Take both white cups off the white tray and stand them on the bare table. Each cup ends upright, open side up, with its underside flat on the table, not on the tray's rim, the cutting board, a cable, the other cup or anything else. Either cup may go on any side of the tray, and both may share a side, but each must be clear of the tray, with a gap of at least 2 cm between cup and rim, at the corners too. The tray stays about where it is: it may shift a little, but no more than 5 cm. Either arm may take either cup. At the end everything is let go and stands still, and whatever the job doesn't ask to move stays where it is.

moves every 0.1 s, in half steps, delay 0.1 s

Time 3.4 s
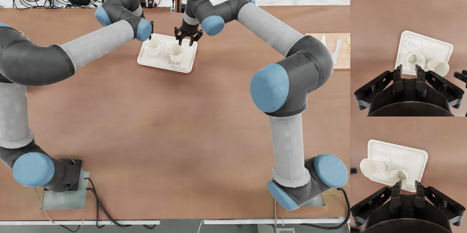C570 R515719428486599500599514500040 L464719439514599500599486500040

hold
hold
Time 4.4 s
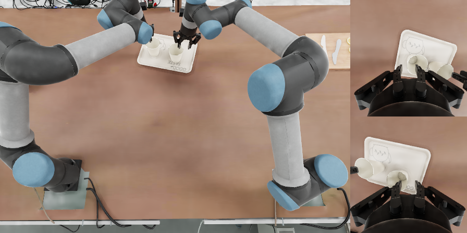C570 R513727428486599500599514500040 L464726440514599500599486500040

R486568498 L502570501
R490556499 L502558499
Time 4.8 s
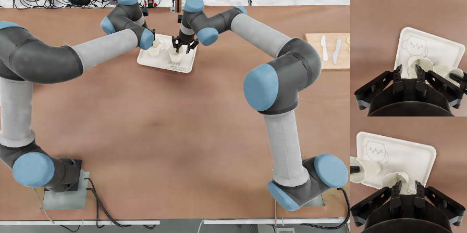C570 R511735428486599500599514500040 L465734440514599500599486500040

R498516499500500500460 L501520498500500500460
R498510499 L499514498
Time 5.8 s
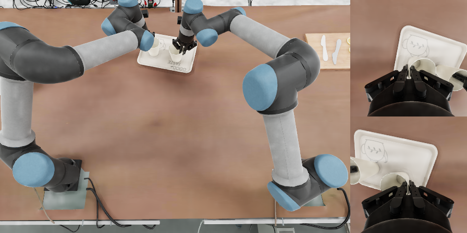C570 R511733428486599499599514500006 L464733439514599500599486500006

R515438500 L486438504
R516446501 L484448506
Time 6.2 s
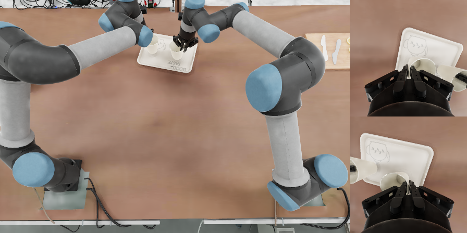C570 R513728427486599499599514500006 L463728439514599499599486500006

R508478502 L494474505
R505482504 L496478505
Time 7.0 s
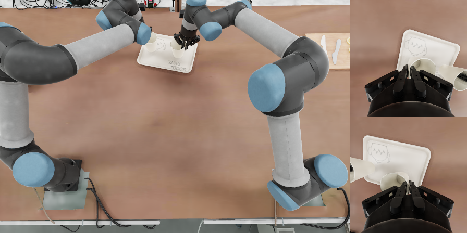C570 R514725427486599500599514500006 L462725440514599500599486500006

hold
hold
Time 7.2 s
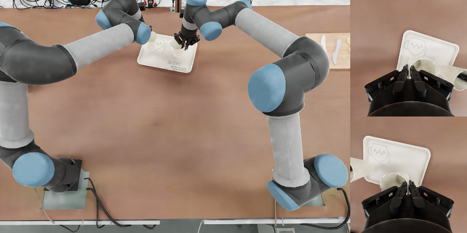C570 R514725428486599500599514500006 L462724440514599500599486500006

L500504500
L500504500
L500504500
L500504500
L500504500
L500504500
L500504500
R520502496 L481504501
R542502492 L462504503
R584502483 L425504507
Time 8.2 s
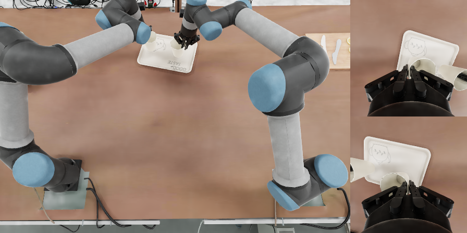C570 R514725428486599500599514500006 L461725440514599500599486500006

R619500477 L393502510
R650498471 L363498512
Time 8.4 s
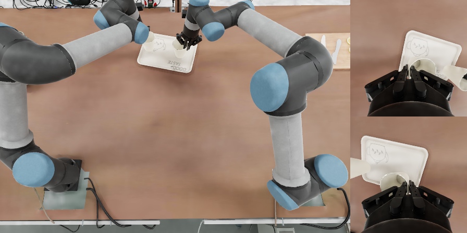C570 R520725427486599500599514500006 L456725441514599500599486500006

R672498467 L344496514
R677500467 L340500513
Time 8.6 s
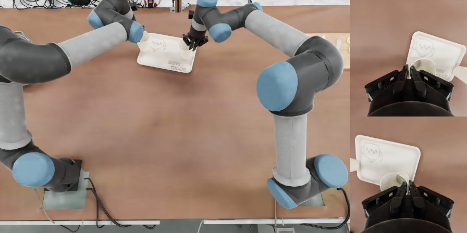C570 R529725425486599500599514500006 L448725442514599500599486500006

R675504466 L344504512
R651518469 L366518508
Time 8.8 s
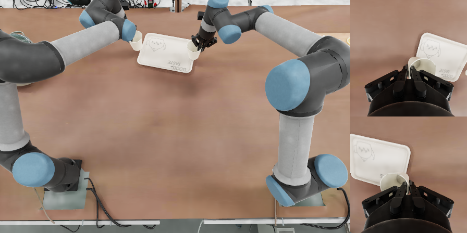C570 R542726423486599500599514500006 L436726443514599500599486500006

R629530473 L389530507
R592540479 L422538504
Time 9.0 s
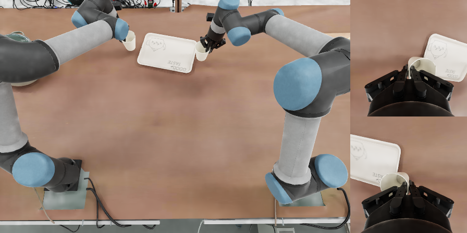C570 R548727422486599500599514500006 L430727443514599500599486500006

R563544485 L449540502
R536534490 L471532500
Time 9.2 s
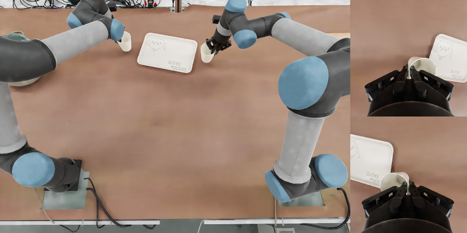C570 R554730421486599500599514500006 L425729444514599500599486500006

R521522494 L484524499
R512512495 L492516498
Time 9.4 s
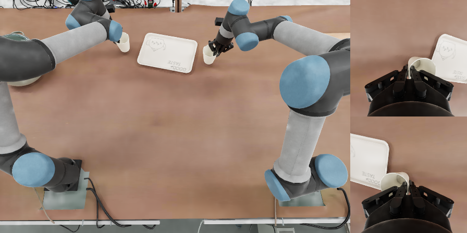C570 R555731420485599500599515500006 L424731444514599501599486500006

R507508496 L495512496
R503504497 L497508497
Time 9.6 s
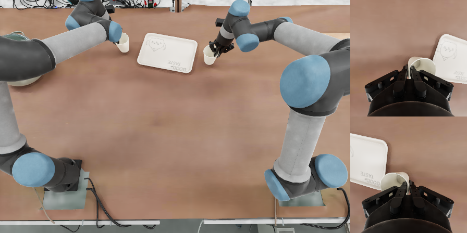C570 R556732420485599500599515500006 L424731444514599501599486500006

L499508498
L499506498
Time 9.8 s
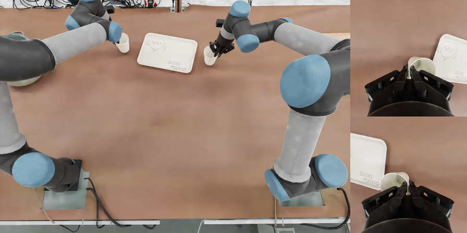C570 R556733420486599500599514500006 L423732444514599501599486500006

L499506498
hold
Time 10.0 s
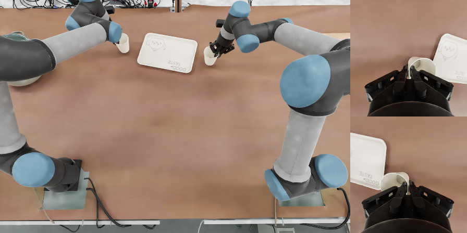C570 R556733420486599500599514500006 L423732444514599500599486500006

hold
hold
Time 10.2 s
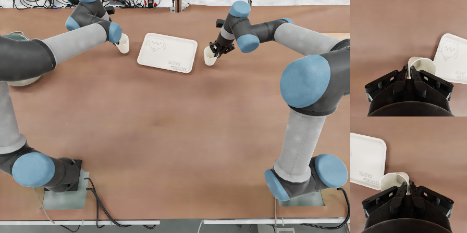C570 R556733420486599500599514500006 L423732444514599500599486500006

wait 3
R499506502 L502506501
R500516500 L502514501
R500522500 L502522501
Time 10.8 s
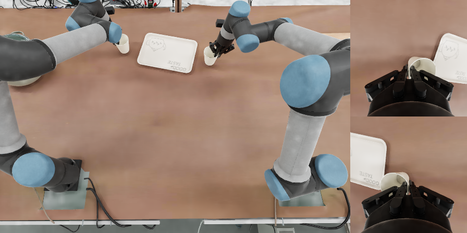C570 R556732420486599500599514500006 L423733444514599500599486500006

R500530500 L500528500
R501534498 L500526500
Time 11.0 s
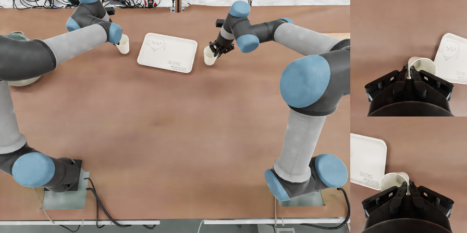C570 R556733420485599501599515500006 L423734444514599500599486500006

R501534496 L500524500
R501530496498500499518 L500520500500500500518
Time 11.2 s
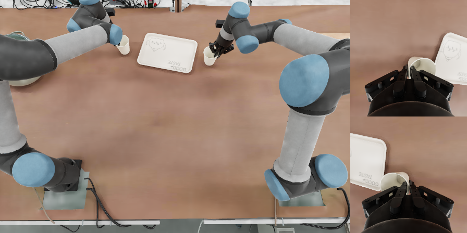C570 R556734420485599501599515500006 L423736444514599500599486500006

R501528496498500499518 L502516501500500500518
R504512495498500499536 L500500500500500500536
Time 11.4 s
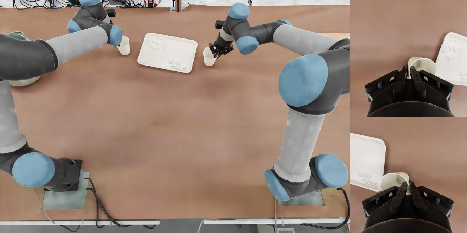C570 R556735420485599501599515500006 L423737444514599500599486500006

R506500495498500499536 L498486499500500500536
R508472494498500499540 L494460498498500499540
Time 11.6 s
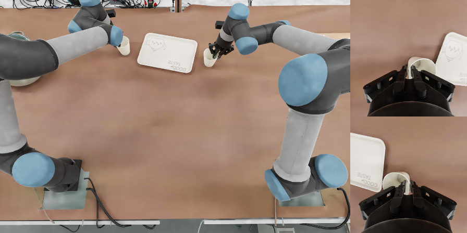C570 R556736420485599501599515500024 L423737444514599500599486500024

R512446495498500499536 L490434499500500500536
R518412497498500499540 L487398500501500498540
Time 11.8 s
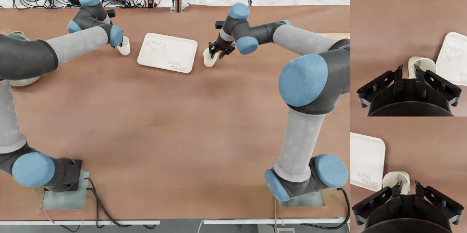C570 R556734420485599500599515500042 L423736443514599499599486500042

R521386498498500499536 L483370501501500498536
R523376500500500500532 L482360503501500498537
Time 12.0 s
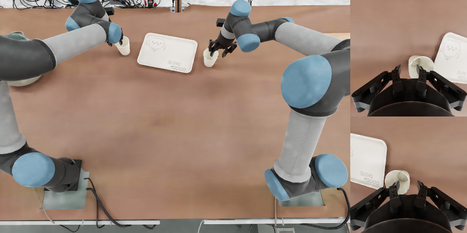C570 R557728420486599500599514500059 L422730443514599499599486500056

R523374500500500500526 L482360503502500499529
R519396499500500500513 L485380502502500499518
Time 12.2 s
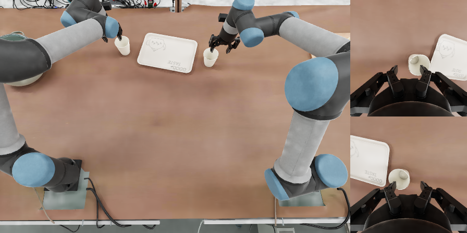C570 R558721420486599500599514500077 L421722443514599499599486500076

R515418500500500500507 L489402503502500499509
R511446499 L493430502
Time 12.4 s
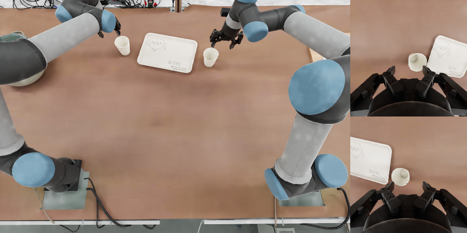C570 R559714420486599500599514500085 L420716443514599499599486500085

R508468500 L495452503
R506484502 L498468501
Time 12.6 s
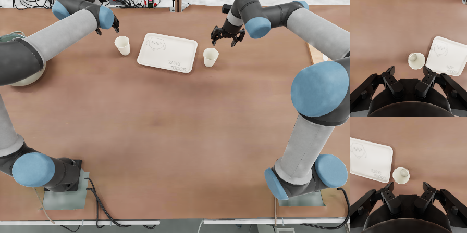C570 R560711420486599500599514500085 L419713443514599499599486500085

R504492501 L499476502
R504498501 L499482502
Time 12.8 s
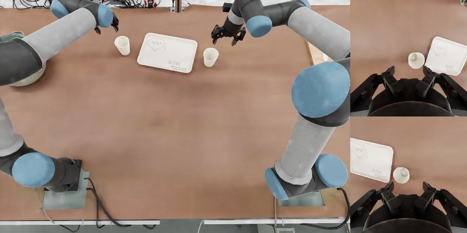C570 R560710420486599500599514500085 L419711443515599499599485500085

L502488501
L502496501
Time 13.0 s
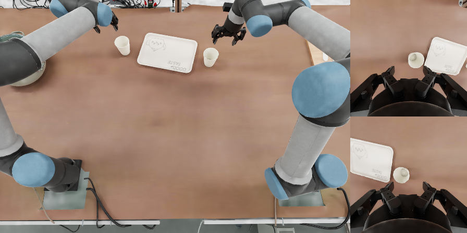C570 R560710420486599500599514500085 L419710444515599500599485500085

hold
L502504501
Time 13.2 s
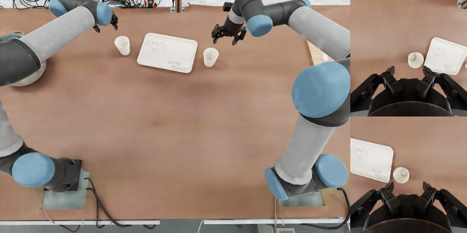C570 R560710420486599500599514500085 L419709444515599500599485500085

L502506501
L500506500
L500504500
L500506500
L501506498
L501506498
L501506498
L501506498
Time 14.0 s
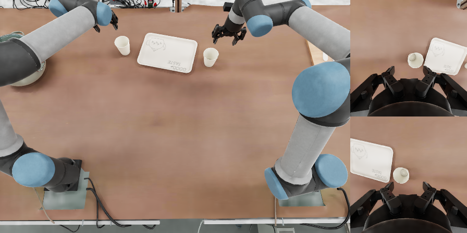C570 R560710420486599500599514500085 L419710444515599500599485500085

L501504498
hold
hold
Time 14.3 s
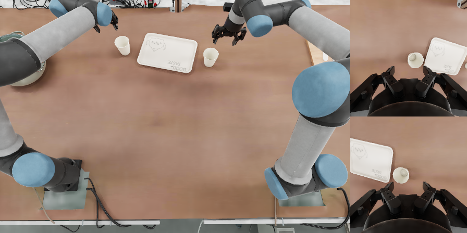C570 R560710420486599500599514500085 L419710444515599500599485500085

hold
hold
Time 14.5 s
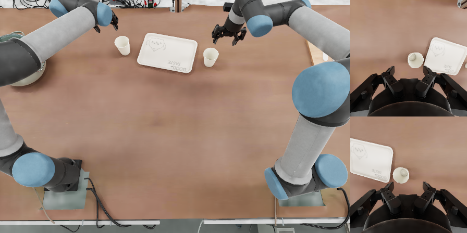C570 R560710420486599500599514500085 L419710444515599500599485500085

hold
hold
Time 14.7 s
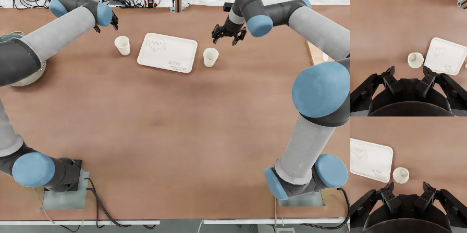C570 R560710420486599500599514500085 L419710444515599500599485500085

hold
hold
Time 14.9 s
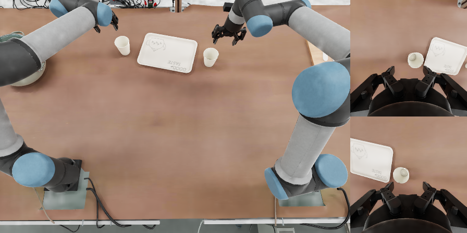C570 R560710420486599500599514500085 L419710444515599500599485500085

done
